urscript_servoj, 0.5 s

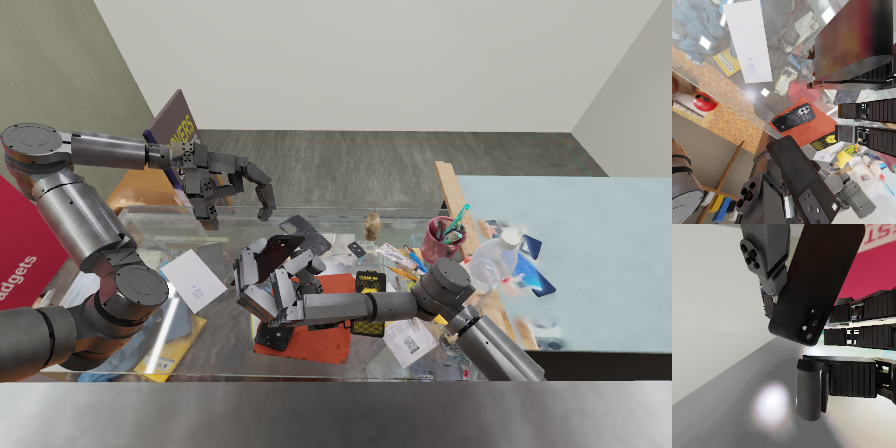R joints -91 114 -125 80 95 -70 -25, 332 91 221, 90 40 17, 37 -50 -79, 64, tips -58 -55 143, -79 -134 144, -50 -143 139, -6 -90 64. L joints -127 -106 -131 95 -34 -117 -138, 421 194 218, -77 -15 -62, 61 -49 -63, 89, tips -59 64 141, -77 162 130, -56 190 129, -11 105 32. Torso joints 274. Base. Head 0 50. Camera 58 -1 632, 64 0 -77, 0 -100 0
servoj([-1.5808, 1.9959, -2.1823, 1.3904, 1.6667, -1.2139, -0.4336]) # right
rq_move(122) # right
set_thumb([-0.058, -0.055, 0.143]) # right
set_index([-0.079, -0.134, 0.144]) # right
set_middle([-0.050, -0.143, 0.139]) # right
set_ring([-0.006, -0.090, 0.064]) # right
servoj([-2.2084, -1.8413, -2.2848, 1.6647, -0.5961, -2.0419, -2.4091]) # left
rq_move(78) # left
set_thumb([-0.059, 0.064, 0.141]) # left
set_index([-0.077, 0.162, 0.130]) # left
set_middle([-0.056, 0.190, 0.129]) # left
set_ring([-0.011, 0.105, 0.032]) # left
set_torso([0.274])
set_base([0.000, 0.000, 0.0000])
set_head([0.0001, 0.8698])

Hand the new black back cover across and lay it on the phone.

servoj([-1.6590, 1.8868, -2.3677, 1.6593, 1.5252, -0.8835, 0.1710]) # right
rq_move(136) # right
set_index([-0.080, -0.134, 0.144]) # right
set_middle([-0.050, -0.144, 0.139]) # right
servoj([-2.1472, -1.7339, -2.2695, 1.6721, -0.8382, -1.9719, -1.9735]) # left
rq_move(73) # left
set_thumb([-0.059, 0.064, 0.140]) # left
set_middle([-0.056, 0.189, 0.129]) # left
set_base([0.000, 0.000, 0.0007])
set_head([0.0000, 0.8670])
